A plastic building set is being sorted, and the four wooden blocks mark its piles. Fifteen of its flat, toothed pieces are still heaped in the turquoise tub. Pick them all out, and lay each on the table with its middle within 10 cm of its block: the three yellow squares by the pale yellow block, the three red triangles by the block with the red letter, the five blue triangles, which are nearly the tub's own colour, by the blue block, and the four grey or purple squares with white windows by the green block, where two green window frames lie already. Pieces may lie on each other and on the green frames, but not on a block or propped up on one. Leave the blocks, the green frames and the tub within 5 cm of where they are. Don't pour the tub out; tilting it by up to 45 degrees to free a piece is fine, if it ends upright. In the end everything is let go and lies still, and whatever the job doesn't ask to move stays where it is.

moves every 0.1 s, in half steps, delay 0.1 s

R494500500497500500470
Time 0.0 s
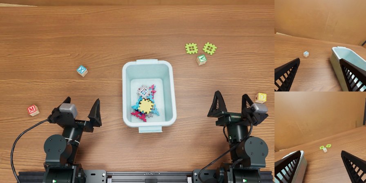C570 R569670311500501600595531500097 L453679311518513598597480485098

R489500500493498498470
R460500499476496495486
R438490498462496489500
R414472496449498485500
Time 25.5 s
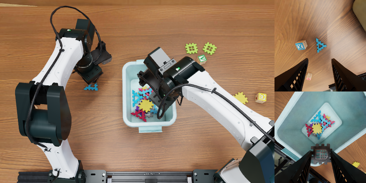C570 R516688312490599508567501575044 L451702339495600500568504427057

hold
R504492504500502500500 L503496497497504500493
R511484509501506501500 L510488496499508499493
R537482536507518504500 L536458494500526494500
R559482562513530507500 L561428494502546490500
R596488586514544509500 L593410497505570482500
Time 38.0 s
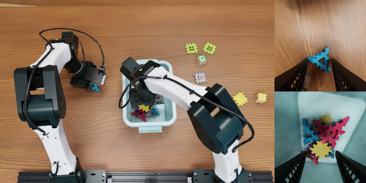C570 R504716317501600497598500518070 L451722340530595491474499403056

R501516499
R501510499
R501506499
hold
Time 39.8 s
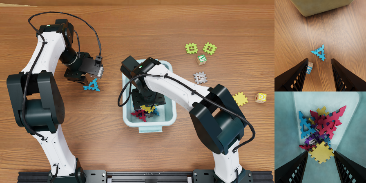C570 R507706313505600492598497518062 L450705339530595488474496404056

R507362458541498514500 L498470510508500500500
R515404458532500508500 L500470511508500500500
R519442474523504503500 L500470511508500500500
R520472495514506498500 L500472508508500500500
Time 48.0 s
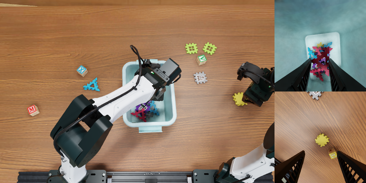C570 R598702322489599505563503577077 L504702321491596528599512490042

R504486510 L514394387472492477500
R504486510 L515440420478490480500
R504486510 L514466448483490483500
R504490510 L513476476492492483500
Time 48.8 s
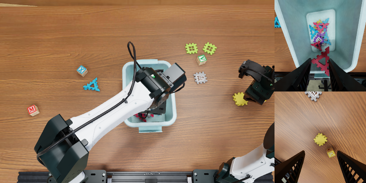C570 R599700324490599506563501577077 L504691306495599513599506491042

L509476495502496487500
L507478496500496489500
L506488497500498494500
L504496499
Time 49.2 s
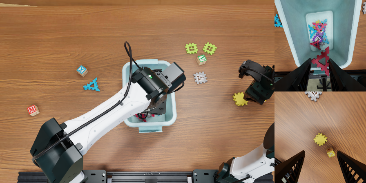C570 R599700324490599507563501577077 L505688306500599513600501492042

hold
hold
L493494501500502500500
L484486501497504500500
L448486506493518501500
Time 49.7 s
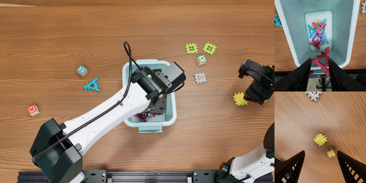C570 R599700324490599507563501578077 L505687305500599512600501493042

L415488512490530501500
L371496515487546498500
L344510508482560498500
L336516502483572494500
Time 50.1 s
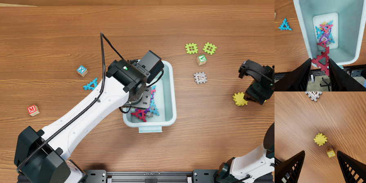C570 R599700324490599507563501578077 L487683309504600509598498482042

L340518500486580488500
L346520498493584481500
L350522496501588477500
L353544496509588475500
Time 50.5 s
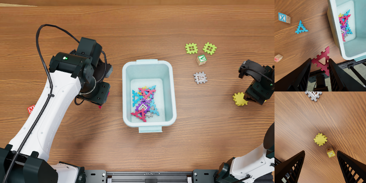C570 R599700324490599507563501578077 L461683312511599504592492461042

L357564498516590474500
L361596499525588477500
L363622504532588478500
L378638497532580481500
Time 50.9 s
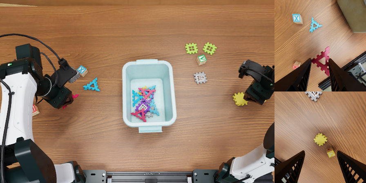C570 R599700324490599507563501578077 L432692315521597510575491435042

L394638493534574484500
L434622491529560487500
L466610488522548488500
L498588486512534489500
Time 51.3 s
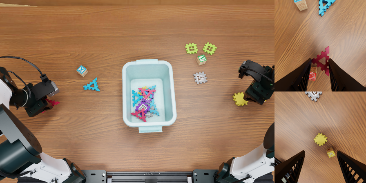C570 R599700324490599506563502578077 L411711317528594519554501416042

L512572483506522489500
L519552482500514489500
L519540479497508489500
L517532481497504489500
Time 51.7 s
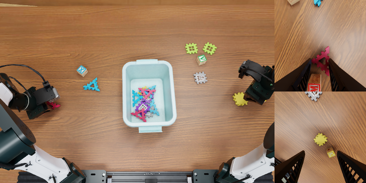C570 R599700324490599506563502578077 L410719318531593521545505411042

L516530479497504489500
L516528479496502490500
L516528479496502490500
L516528479496502490500
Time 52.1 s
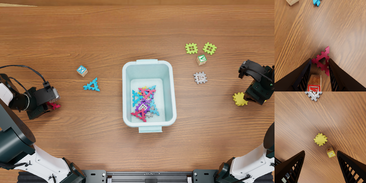C570 R599700324490599506563502578077 L410719317531593521544506411042

L515528481496502490500
L513522485497502491500
L507512493
L504504499
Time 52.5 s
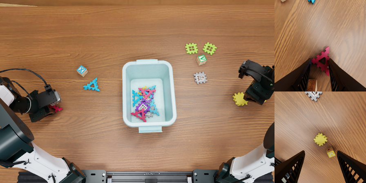C570 R599700324490599506563502578077 L412722315534592519544502410042

hold
hold
hold
hold
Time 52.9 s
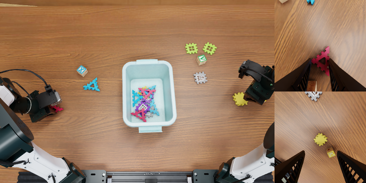C570 R599700324490599506563502578077 L412723315535592520544503410042

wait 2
L499500499500500500516
L499500499500500500516
L500498500500500500509
hold
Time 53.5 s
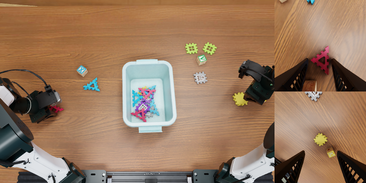C570 R599700324490599506563502578077 L412723315535592520544503410057

L494486508501500501500
L487474515504500504500
L487468518506500506500
L487462518506500506500
L511434520506504506500
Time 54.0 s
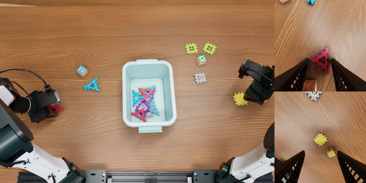C570 R599700324490599506563502578077 L412722315536591519544502410057

L531404523505506509500
L571366534508510512500
L605346544508514514500
L632346543505514514494
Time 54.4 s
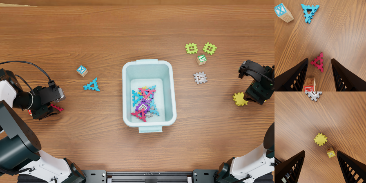C570 R599700324490599506563502578077 L425706316537592514535500406057

L642356539504510513494
L645386533501508513500
L645410530500504511500
L648440528498504513500
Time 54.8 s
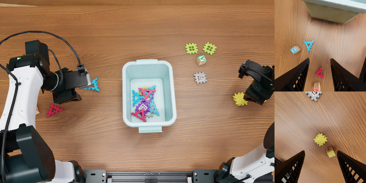C570 R599700324490599506563502578077 L448690321536593509521501402051

L646458526497502511500
L648478525494502511500
L648490525494502511500
L644510526495504513500
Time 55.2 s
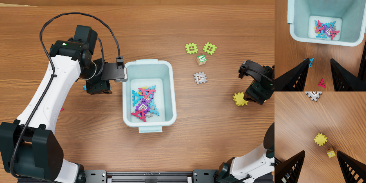C570 R599700324490599506563502578077 L476685324534594503510500400051

L641526529497504511500
L611562521497502511500
L586588515497500511500
L546586508498496510500
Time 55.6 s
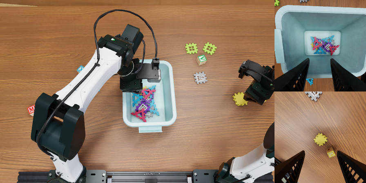C570 R599700324490599506563502578077 L499694327530595495501495400051

L523580503500496508500
L504562499500494508500
L499548496501496507500
L499530496501496507500
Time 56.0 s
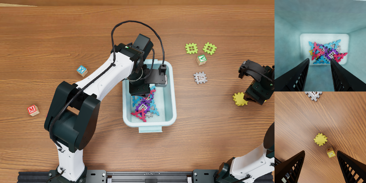C570 R599700324490599506563502578077 L504707328529596495502494400051

L500516497500496506500
L500508500501498504500
L501504501
hold
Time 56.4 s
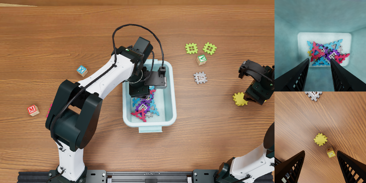C570 R599700324490599506563502578077 L503710327528596494502493400051

hold
hold
hold
hold
hold
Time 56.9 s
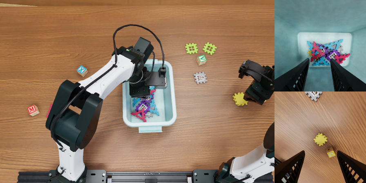C570 R599700324490599506563502578077 L503710327527596495502494400051

hold
hold
hold
L507512504510510499500
